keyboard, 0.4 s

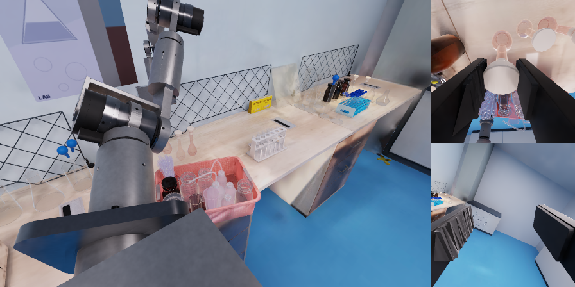R 452 -75 -365, 78 -12 61, 50 -46 -73, 72. L -227 434 768, 9 98 -19, 90 1 45, 30. Base. Head 55 35. Camera 665, 0 57 82, 100 0 0

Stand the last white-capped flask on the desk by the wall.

L> a7 f6 w4 x5
